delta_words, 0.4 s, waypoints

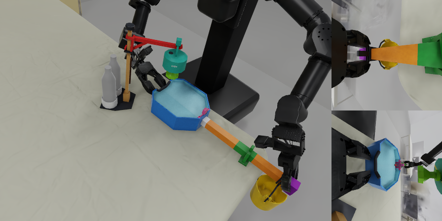R 78 824 918, 67 44 -60, -67 0 -74, 42. L 608 835 451, 37 87 -33, 65 1 76, 42. Camera 865, 9 72 69, 99 -13 0

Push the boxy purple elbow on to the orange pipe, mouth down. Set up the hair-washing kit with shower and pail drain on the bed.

R right 5 up 4 near 3 tipnear 1 close 2 L left 1 down 1 near 1 tipaway 0 close 42
